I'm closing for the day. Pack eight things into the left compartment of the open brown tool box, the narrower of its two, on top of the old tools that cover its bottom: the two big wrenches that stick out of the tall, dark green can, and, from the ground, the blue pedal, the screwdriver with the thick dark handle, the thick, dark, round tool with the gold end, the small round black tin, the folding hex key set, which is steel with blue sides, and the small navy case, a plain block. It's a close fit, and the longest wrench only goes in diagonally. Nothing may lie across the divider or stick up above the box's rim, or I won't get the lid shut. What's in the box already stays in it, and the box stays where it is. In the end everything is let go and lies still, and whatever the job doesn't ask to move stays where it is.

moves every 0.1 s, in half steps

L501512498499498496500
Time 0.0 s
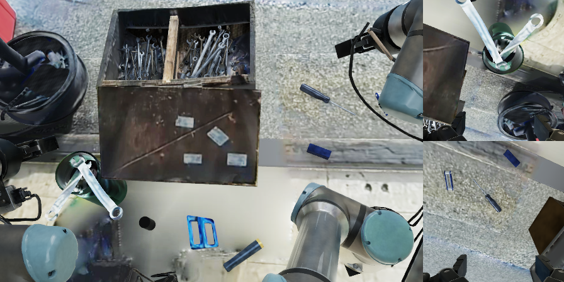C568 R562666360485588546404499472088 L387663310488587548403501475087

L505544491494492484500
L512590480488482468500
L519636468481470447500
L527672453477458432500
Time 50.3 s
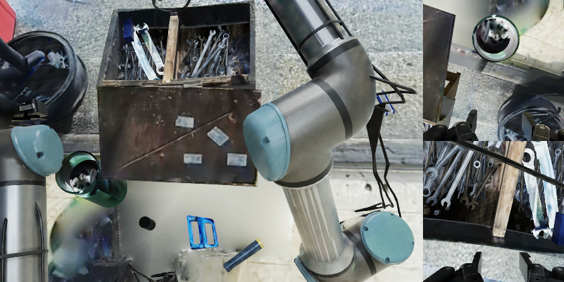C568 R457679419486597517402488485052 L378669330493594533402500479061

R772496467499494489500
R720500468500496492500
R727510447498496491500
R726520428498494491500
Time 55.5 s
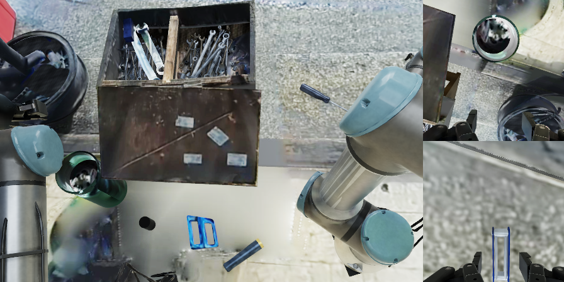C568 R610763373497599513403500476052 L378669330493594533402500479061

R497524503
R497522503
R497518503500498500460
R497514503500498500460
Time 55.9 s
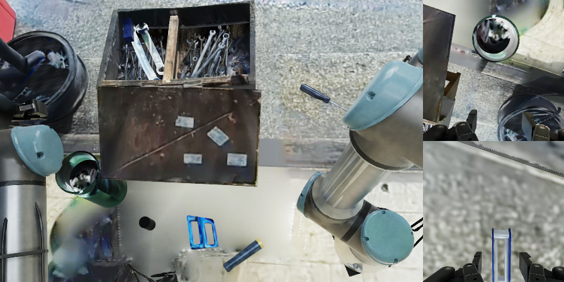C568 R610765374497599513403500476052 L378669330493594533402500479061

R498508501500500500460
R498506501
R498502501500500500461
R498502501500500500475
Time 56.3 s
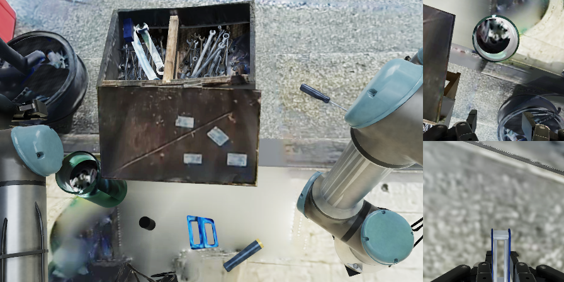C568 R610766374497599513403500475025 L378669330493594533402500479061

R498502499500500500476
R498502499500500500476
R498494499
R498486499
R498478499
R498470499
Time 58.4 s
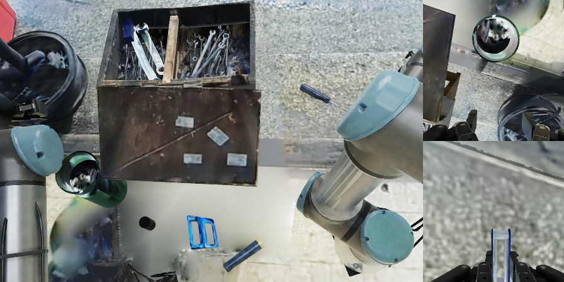C568 R609760374497599513403500475025 L378669330493594533402500479061

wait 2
R493490511
R473466540500498500490
R435424580
R385374620500494500490
R324320647501492498490
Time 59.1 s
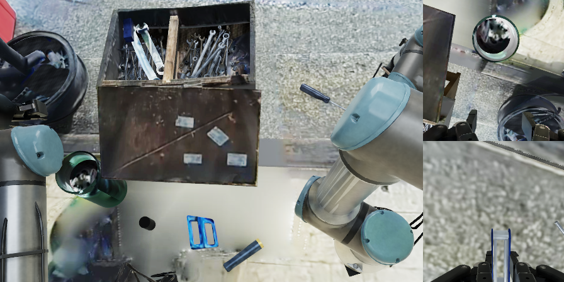C568 R602752382497599513403500474025 L378669330493594533402500479061

R346346620501494498490
R295308615502494499490
R342356578
R291316570502494501490
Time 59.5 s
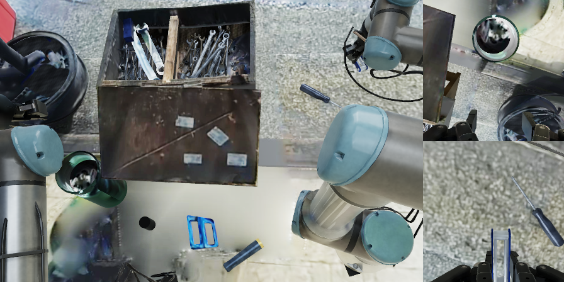C568 R581731397497599514404501472025 L378669330493594533402500479061

R337358545
R286318532502494501490
R336360516
R298328497504494501490
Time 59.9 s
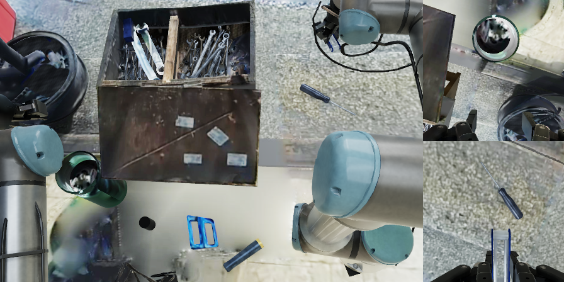C568 R558712402496599514405501470025 L378669330493594533402500479061

R347370492
R323348473
R327350460504496501490
R350368458
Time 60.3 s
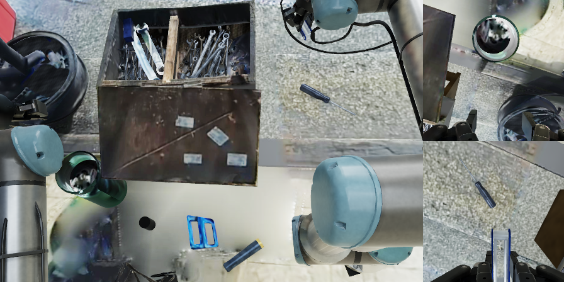C568 R537694399496599516405501468025 L378669330493594533402500479061

R391404465
R434442476
R466470487
R485486494
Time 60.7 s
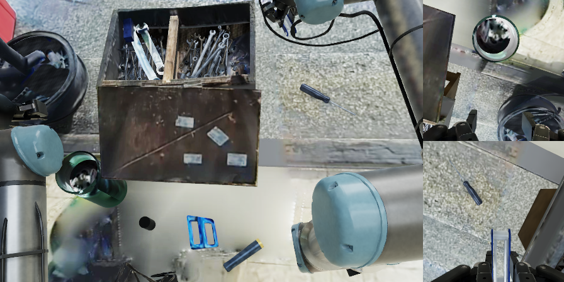C568 R527685396495599517406501467025 L378669330493594533402500479061

R494494498
hold
hold
hold
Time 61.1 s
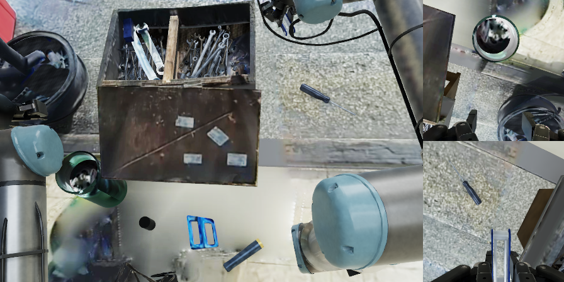C568 R526684396495598517406501467025 L378669330493594533402500479061

R492498506
R465490522500498500490
R422480543500496500490
R371472565502494501490
R315466581502492501490
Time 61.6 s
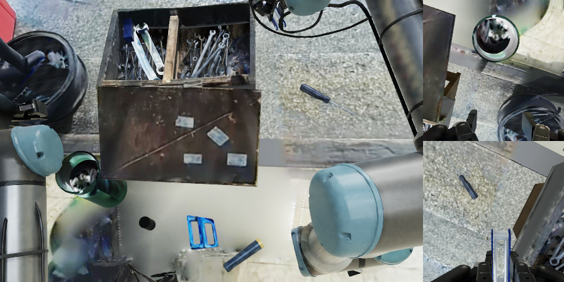C568 R518682400495598517406501466025 L378669330493594533402500479061

R264466586503490503490
R302476567501492502490
R271482557503492503490
R247490542503490503490
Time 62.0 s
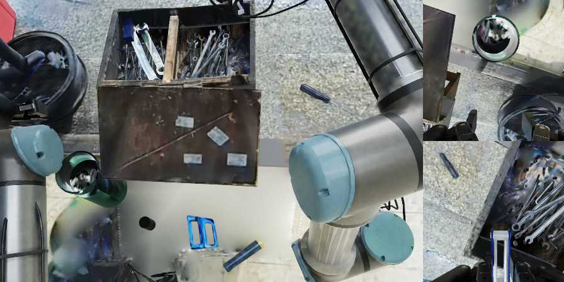C568 R492678409493598518407501463025 L378669330493594533402500479061

R294496527504492501490
R268504514504492501490
R258512497503492503490
R252518483501492502490
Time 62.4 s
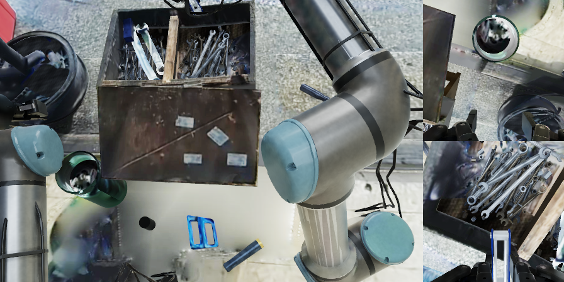C568 R464677412492598520409501459025 L378669330493594533402500479061

R269522473501492502490
R319522472501494502490
R378518477
R429514485
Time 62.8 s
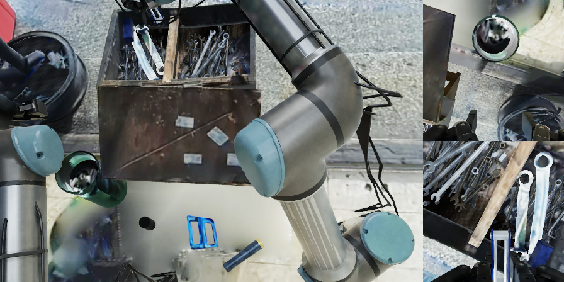C568 R441679409490597520410500457025 L378669330493594533402500479061

R463510492
R482508497
R492506500
R498504501
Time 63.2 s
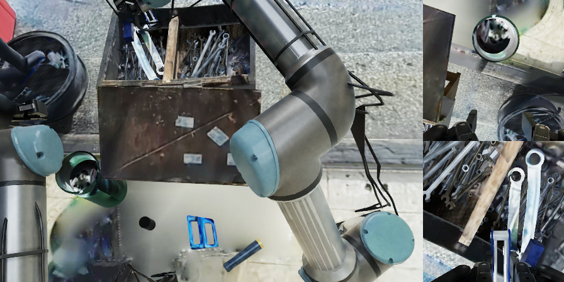C568 R438680408490597520410500457025 L378669330493594533402500479061

R500504500
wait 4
R500514500
R499522502
R499532502
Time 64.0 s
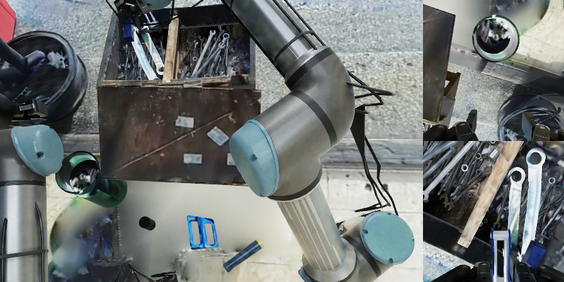C568 R438682408490598520410500457025 L378669330493594533402500479061

R501536502
R501538502
R502538501
R502540501
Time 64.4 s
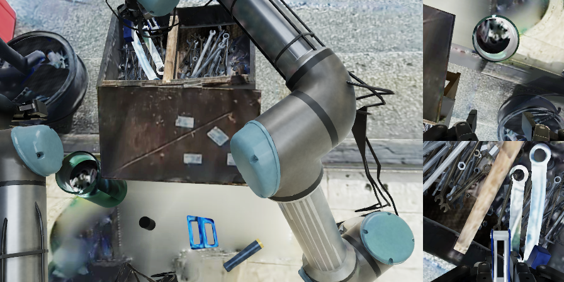C568 R438687409490598520410500457025 L378669330493594533402500479061

R502540501
R502540501
R502540501
R502540501
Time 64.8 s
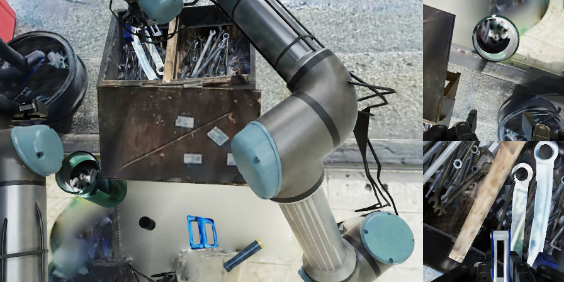C568 R438693408490598520410500456025 L378669330493594533402500479061

R501540502
R501536502
R501534502
R502528501
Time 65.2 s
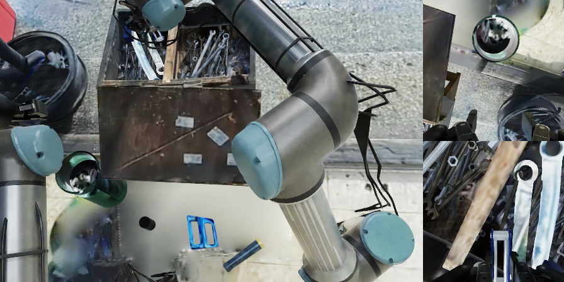C568 R438698408490598520410500456025 L378669330493594533402500479061

R502524501
R502516501
R502508501
R501502502500500500514
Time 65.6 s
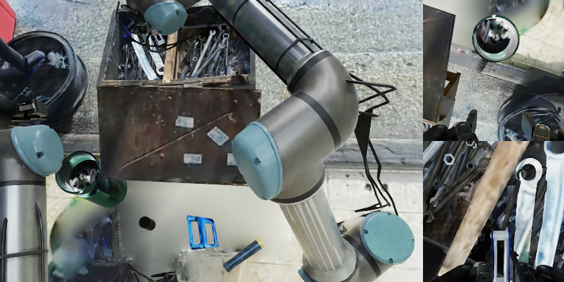C568 R438701408490598520410500456025 L378669330493594533402500479061

R501500502500500500512
R501498502500500500512
R501498502500500500512
R499498502500500500509
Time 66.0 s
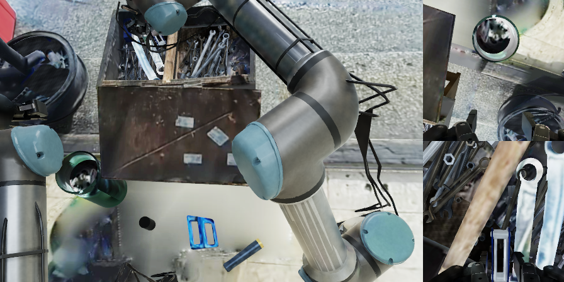C568 R438701408490598520410500456037 L378669330493594533402500479061

R499498502
R499486502
R500478500
R500468500
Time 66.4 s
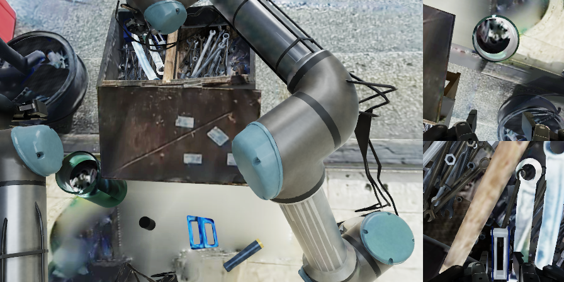C568 R438699409490598520410500456036 L378669330493594533402500479061

R500462500
R500456500
R500454500
R499454502
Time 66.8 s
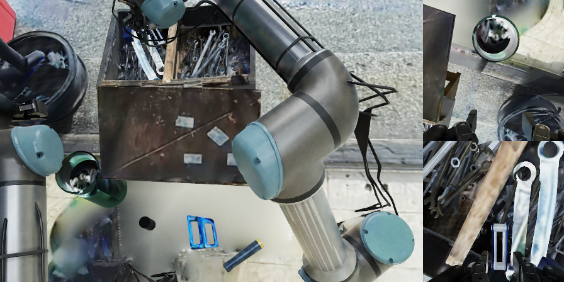C568 R438694408490598520410500456036 L378669330493594533402500479061

R499454502
R499454502500500500505
R499454502500500500505
R500454500500500500516
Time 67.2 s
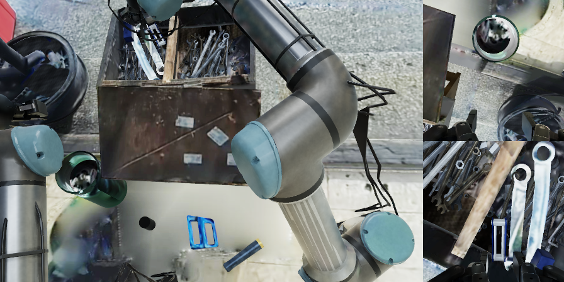C568 R438689409490597520410500456038 L378669330493594533402500479061

R500454500500500500516
R500466500500500500512
R500478500500500500511
R500488500
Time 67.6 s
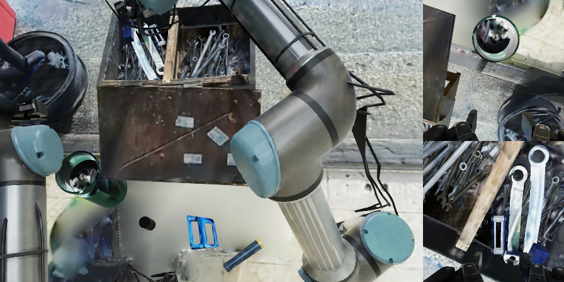C568 R438684408490597520410500456052 L378669330493594533402500479061

R499494502
hold
hold
hold
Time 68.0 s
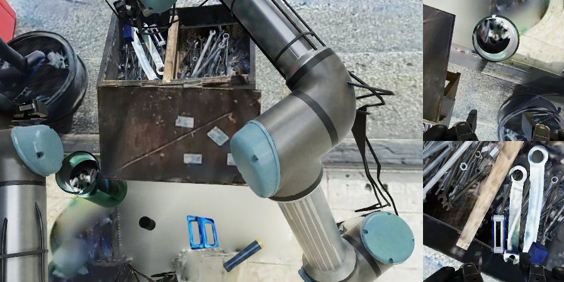C568 R438683409490597520410500456052 L378669330493594533402500479061

hold
hold
R508500502500504500500
R530498504498512499500
R560496508496526499500
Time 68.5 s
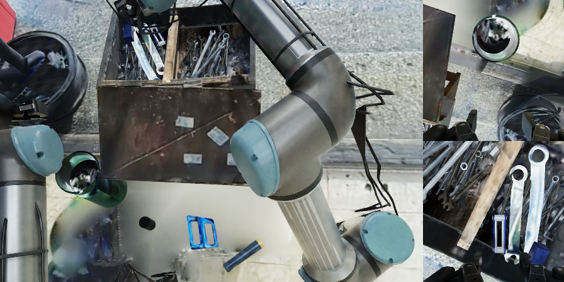C568 R439684409491598520409500458052 L378669330493594533402500479061

R601492511494544500500
R640486511492562500500
R678486507490578499500
R709486500490594499500
